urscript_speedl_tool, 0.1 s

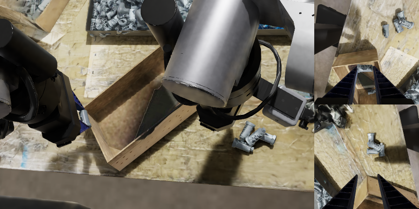R -48 631 162, 3 100 -1, -46 0 -89, 45. L -308 617 153, -6 100 -2, -31 0 95, 35. Camera 714, -25 93 26, 96 26 0

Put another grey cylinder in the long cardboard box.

speedl(in_tool([0.138, -0.006, 0.061, -0.02, -0.04, 0.97]), a=5) # right
rq_move(145) # right
speedl(in_tool([-0.059, -0.056, -0.010, 0.01, 0.06, -0.61]), a=5) # left
rq_move(255) # left
